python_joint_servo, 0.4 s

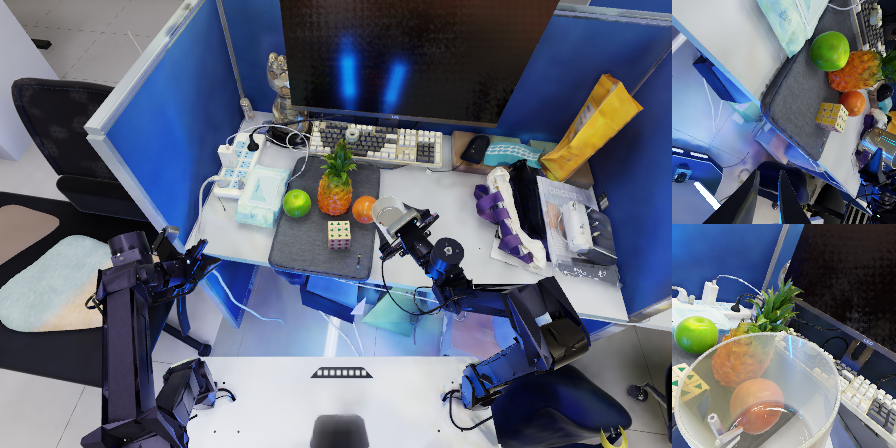R joints 21 87 25 64 -13 -23, 377 -122 176, 83 55 -1, 52 -77 37, 76. L joints 22 55 49 -55 41 -26, 246 281 174, 56 -47 -68, 39 -57 72, 15. Camera -116 19 902, 54 -1 -84, 0 -100 1
right.servo_j([0.363, 1.522, 0.437, 1.113, -0.228, -0.402])
right.gripper.move(0.076)
left.servo_j([0.385, 0.959, 0.854, -0.966, 0.716, -0.456])
left.gripper.move(0.015)

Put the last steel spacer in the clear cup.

right.servo_j([-0.064, 1.657, 0.404, 1.172, -0.663, -0.189])
right.gripper.move(0.035)
left.gripper.move(0.014)
